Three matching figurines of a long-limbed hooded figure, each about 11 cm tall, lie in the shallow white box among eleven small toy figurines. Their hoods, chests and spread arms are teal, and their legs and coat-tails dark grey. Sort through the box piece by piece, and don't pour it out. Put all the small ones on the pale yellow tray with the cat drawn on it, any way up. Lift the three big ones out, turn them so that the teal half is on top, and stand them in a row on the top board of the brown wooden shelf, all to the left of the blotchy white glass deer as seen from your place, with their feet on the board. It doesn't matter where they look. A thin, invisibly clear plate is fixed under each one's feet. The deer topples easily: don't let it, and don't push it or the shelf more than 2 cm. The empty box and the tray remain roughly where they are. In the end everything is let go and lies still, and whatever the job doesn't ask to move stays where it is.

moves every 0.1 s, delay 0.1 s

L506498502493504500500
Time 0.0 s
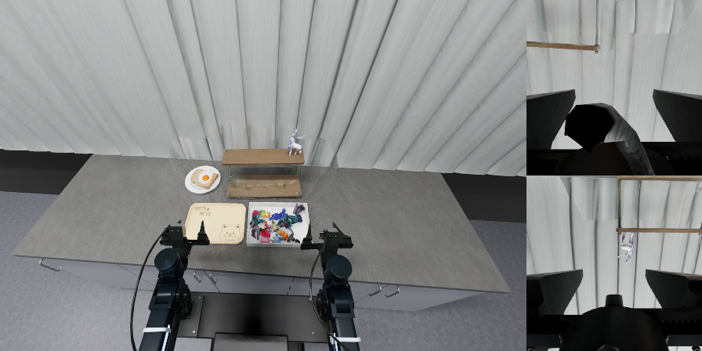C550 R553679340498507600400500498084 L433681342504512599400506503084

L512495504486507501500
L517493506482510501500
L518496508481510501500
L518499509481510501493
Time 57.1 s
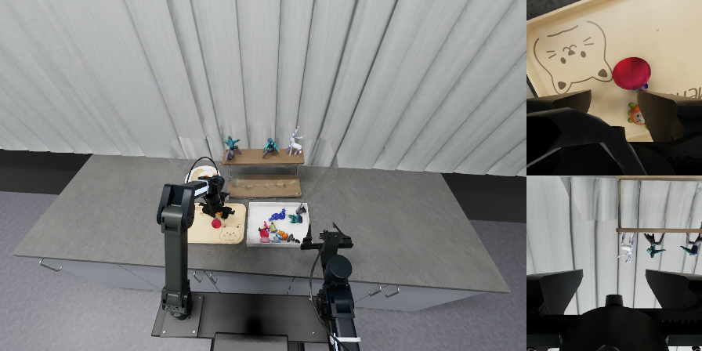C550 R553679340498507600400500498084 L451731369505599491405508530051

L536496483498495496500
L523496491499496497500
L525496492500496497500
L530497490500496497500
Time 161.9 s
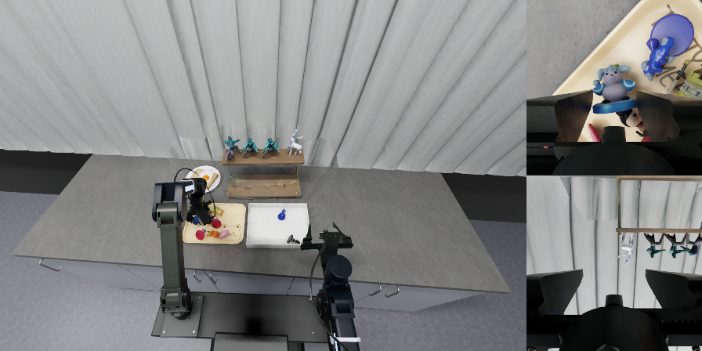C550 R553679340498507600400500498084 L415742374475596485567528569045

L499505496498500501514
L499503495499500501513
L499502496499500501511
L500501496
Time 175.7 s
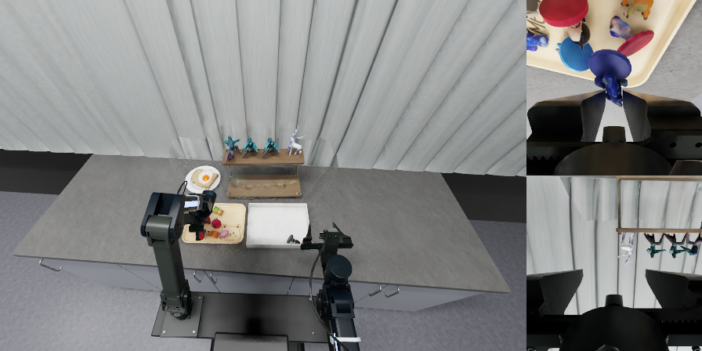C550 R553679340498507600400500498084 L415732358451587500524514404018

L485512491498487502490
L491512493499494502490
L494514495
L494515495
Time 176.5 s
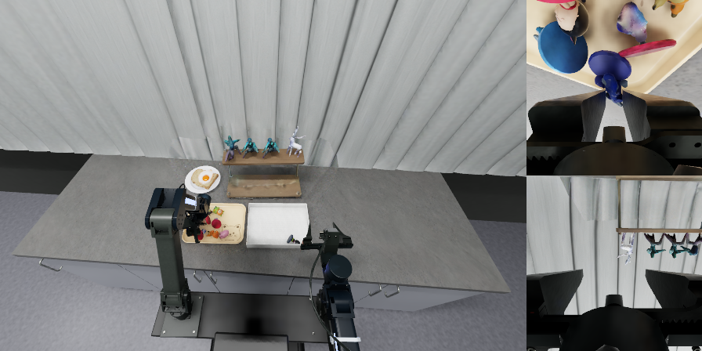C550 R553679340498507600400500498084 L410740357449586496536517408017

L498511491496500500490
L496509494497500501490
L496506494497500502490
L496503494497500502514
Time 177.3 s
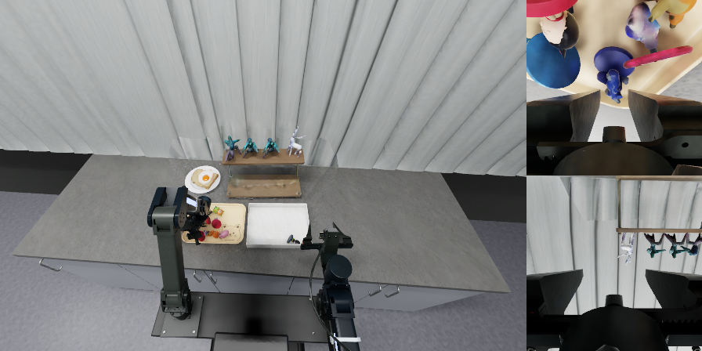C550 R553679340498507600400500498084 L410744356451587495535515408030

L497500495
L498500497
L499500499
L499500499
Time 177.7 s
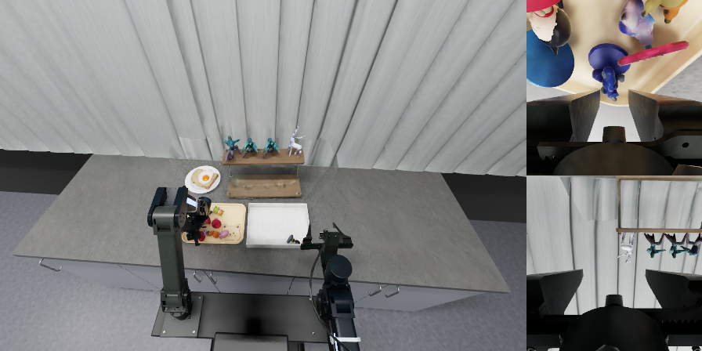C550 R553679340498507600400500498084 L410744355449586493535513407030

hold
hold
L508485500
L517471500
L527470502500504495500
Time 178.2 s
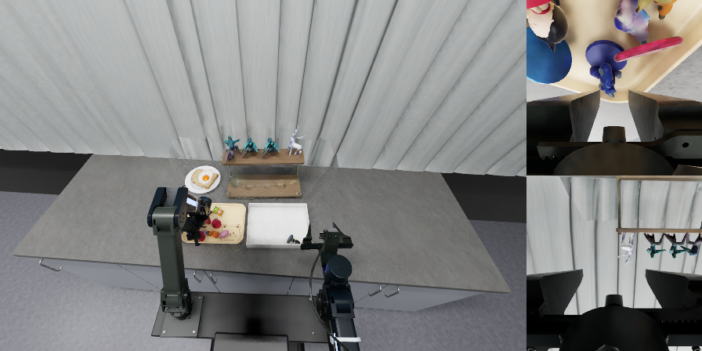C550 R553679340498507600400500498084 L412739355449586493535513407030

L532477500499508490500
L525488498498506490500
L528494497498508489500
L536497498498512486500
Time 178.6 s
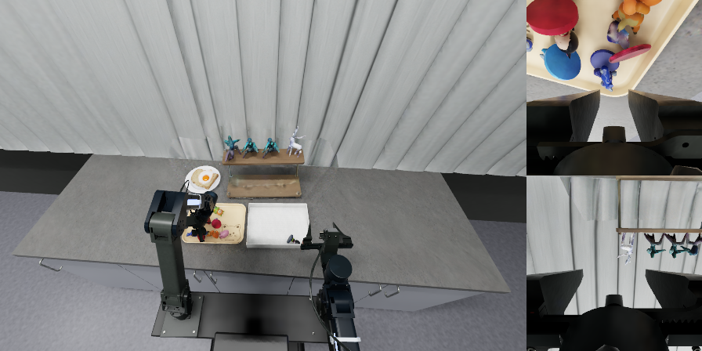C550 R553679340498507600400500498084 L422733355457590496528509404030

L529497499498509488500
L529498500498508489506
L534498499498509488506
L538498500499510488500
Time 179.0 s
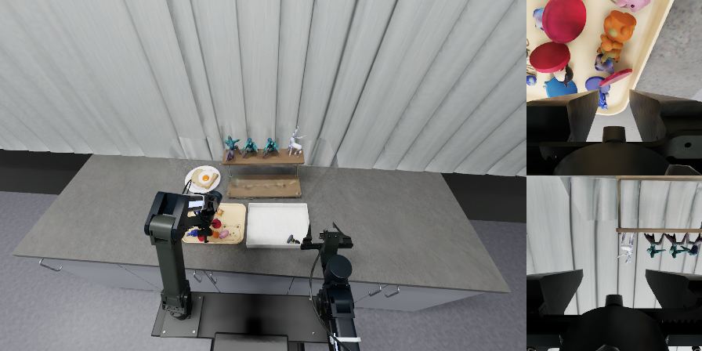C550 R553679340498507600400500498084 L433733355470595498516503401035

L538498500499510487500
L540498500499510487500
L540498500499510487500
L541498500499510487500
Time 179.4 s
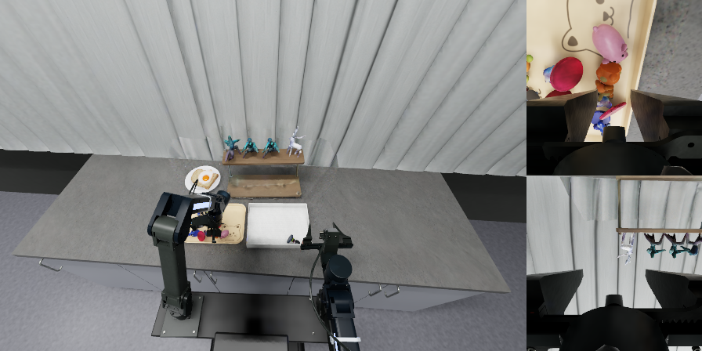C550 R553679340498507600400500498084 L447732354484599499503500400035

L542498501499511486500
L537499501499509487500
L536500500498510487506
L539499500498511487506
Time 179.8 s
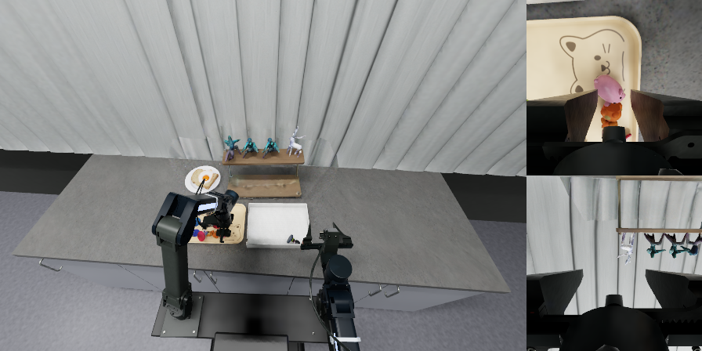C550 R553679340498507600400500498084 L460732355498600499491498400037

L537499500499510488500
L538499499499510487500
L540499499498510486500
L537499500499510487500
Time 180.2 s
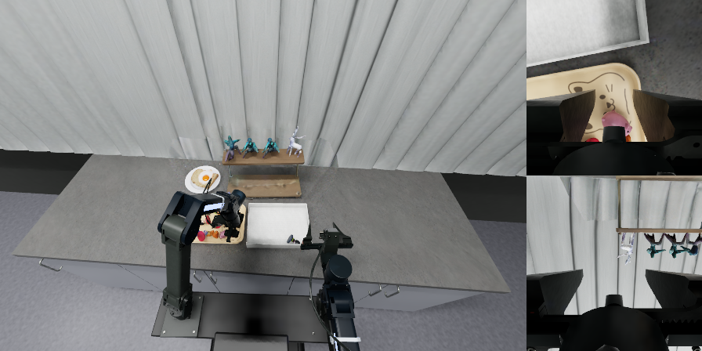C550 R553679340498507600400500498084 L474732354512599496478499403040

L537498500499510487505
L540498500498511486505
L537498500498510487500
L537498499499510487500
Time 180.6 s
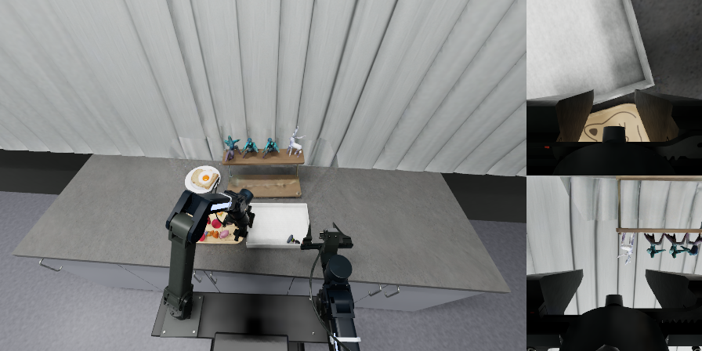C550 R553679340498507600400500498084 L487732354525596491465501406044

L540498499499511486500
L538498499499510487500
L538499499498510486500
L540500499498511486500
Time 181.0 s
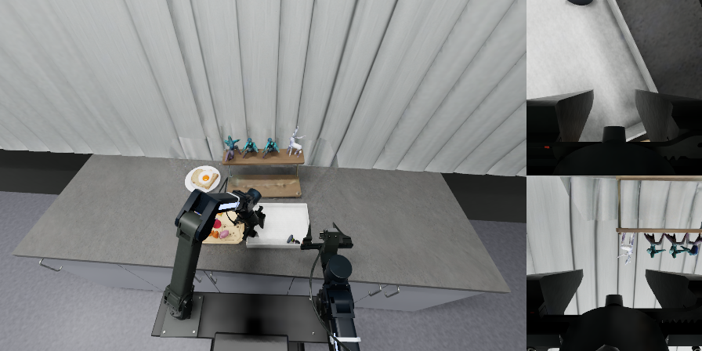C550 R553679340498507600400500498084 L499733354537592486455505411044

L536499498498510487500
L536500498499510487506
L534500499499510487506
L532501498498509488500
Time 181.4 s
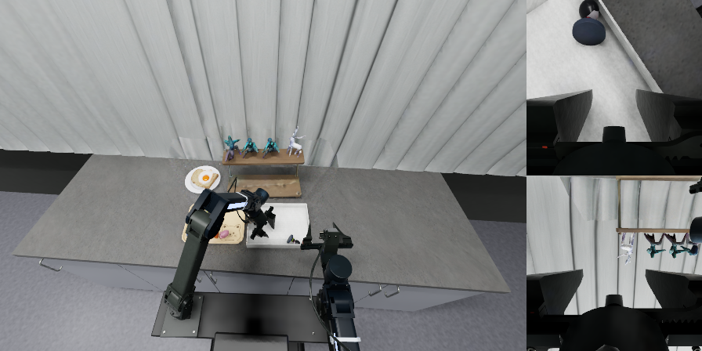C550 R553679340498507600400500498084 L512734354547586479445510417049

L524499498499507490500
L520499498499505492500
L518500500499505492500
L517500499499505493500
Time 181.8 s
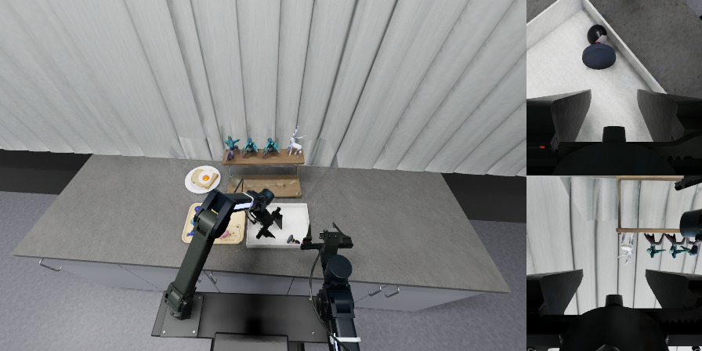C550 R553679340498507600400500498084 L519735354552582475440514421049

L514499499499504494500
L513498499499503494500
L512499499499503494500
L512499499499503495500
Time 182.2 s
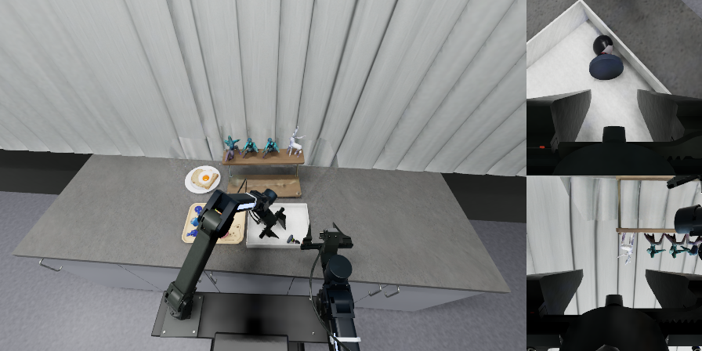C550 R553679340498507600400500498084 L522736353554579472438516423049

L513499499499503495500
L510498498499503495500
L507498498499502496500
L504497499500501497500
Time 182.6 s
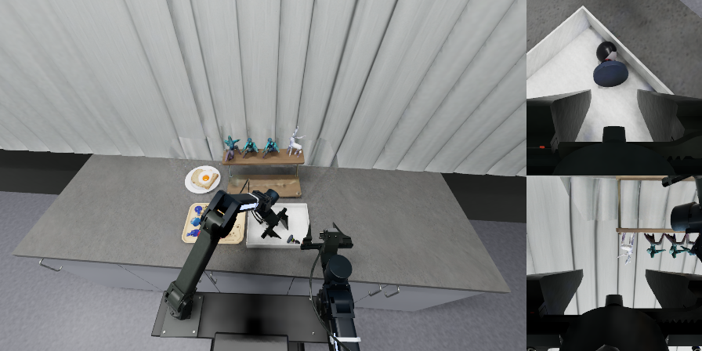C550 R553679340498507600400500498084 L525736353555578470436517425049

L504497500500500497500
L504498500500500497500
L505497500500501497500
L504497500
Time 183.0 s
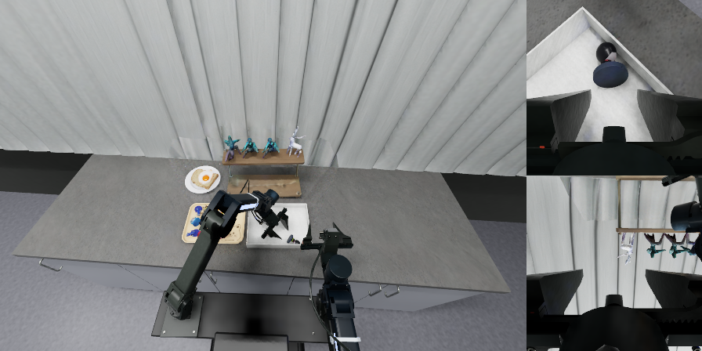C550 R553679340498507600400500498084 L525736353556577470436518425049

L502498500
hold
hold
hold
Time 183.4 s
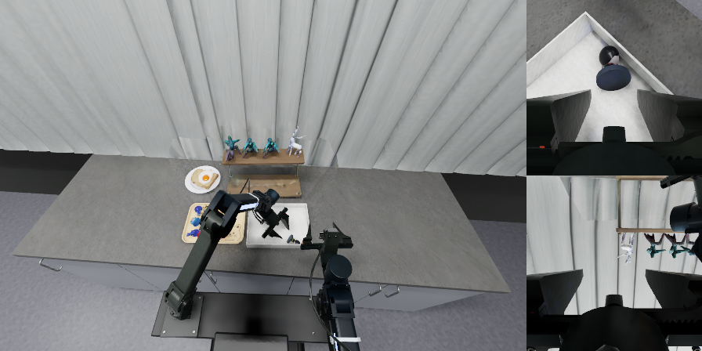C550 R553679340498507600400500498084 L526735353557576470436519425049

L506509497498500499500
L512518494496501497500
L513519492496500498500
L512514493
L510508498
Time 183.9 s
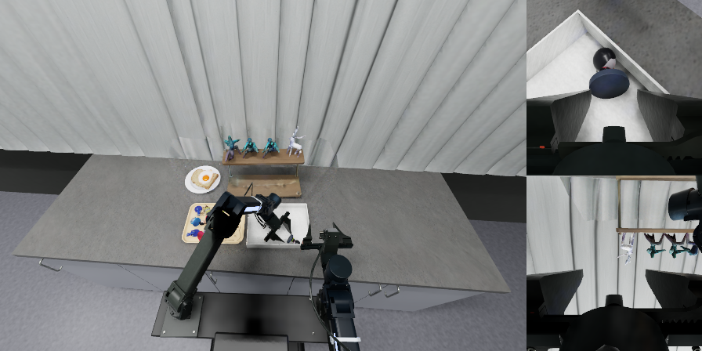C550 R553679340498507600400500498084 L529742351558574467436517425049

L508507498
L504504499500500500460
L502501499500500500460
L501500500500500500463
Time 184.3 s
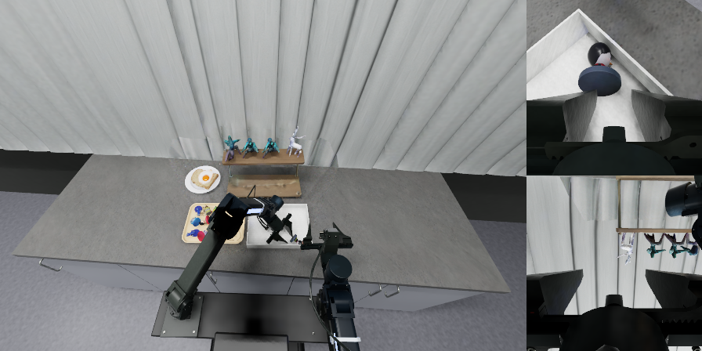C550 R553679340498507600400500498084 L531744350559574467436517425018

L501500501500499500482
hold
hold
hold
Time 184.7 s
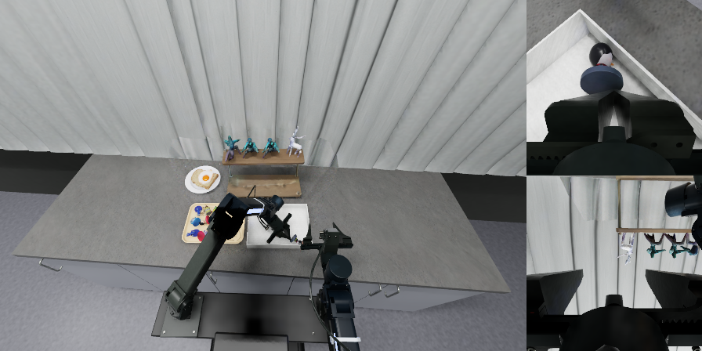C550 R553679340498507600400500498084 L531743350559574467436518425000

hold
L499492500
L499484500
L498476501
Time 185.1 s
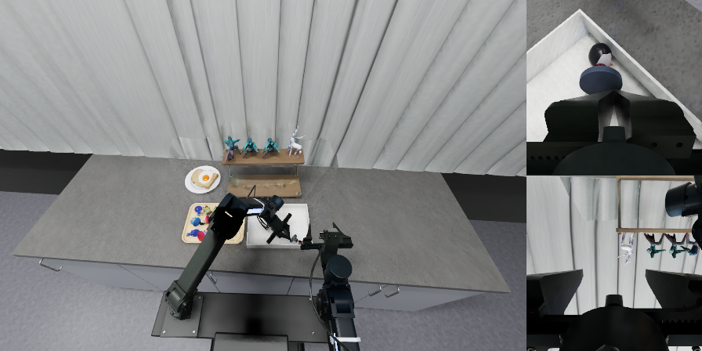C550 R553679340498507600400500498084 L531742350559574467436517425000

L497474501
L491470502
L486466504
L490476503
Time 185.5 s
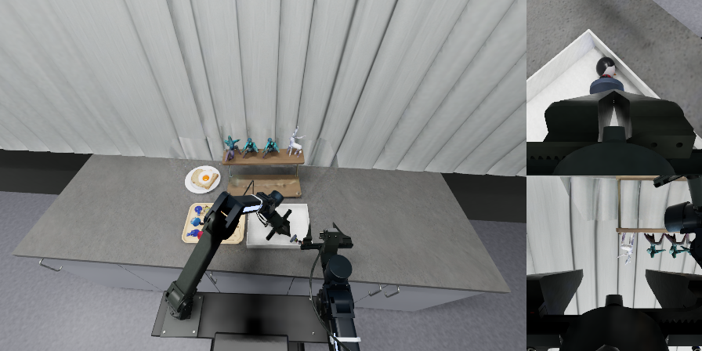C550 R553679340498507600400500498084 L529731351559574467436517425000

L495490501
L499499499
hold
hold
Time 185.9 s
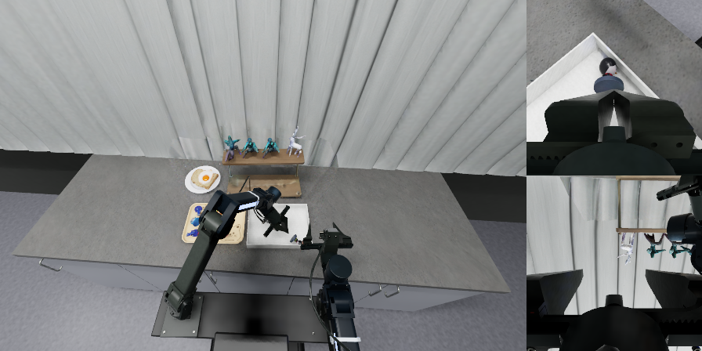C550 R553679340498507600400500498084 L528728351559574467437517425000

hold
hold
R499504502494499496500 L486495499503500503500
R497508504488497492500 L471491498506498505500
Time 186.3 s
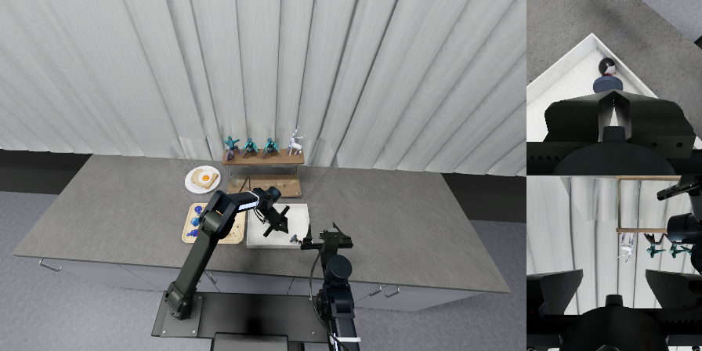C550 R553680340498509600400501498084 L526728350558574467436517425000

R497506503490497493500 L475492501506498505500
R498506502491497494500 L474493505507498505500
R498507503490497494500 L468493501508498506500
R497507503490496494500 L462490500509497508500
